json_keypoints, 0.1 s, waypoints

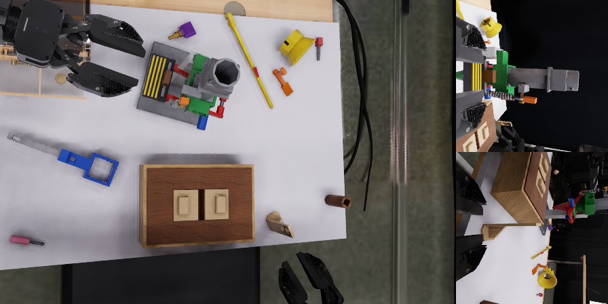R 93 -197 71, 87 42 -26, 43 -90 0, 27. L 446 142 227, -24 -96 -13, -97 24 0, 36. Camera 292 202 876, 4 -30 -95, -1 -95 30
{"right": {"points": [-11.5, -247.4, 102.1, 83.0, -176.4, 71.1, 103.1, -218.5, 70.9]}, "left": {"points": [474.7, 257.7, 242.8, 418.8, 149.0, 227.1, 473.3, 135.5, 226.9]}}

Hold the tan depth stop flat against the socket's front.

{"right": {"points": [-10.1, -245.3, 102.8, 84.6, -174.5, 71.9, 104.5, -216.4, 71.7]}, "left": {"points": [474.7, 257.6, 242.2, 418.9, 148.8, 226.6, 473.6, 135.3, 226.4]}}
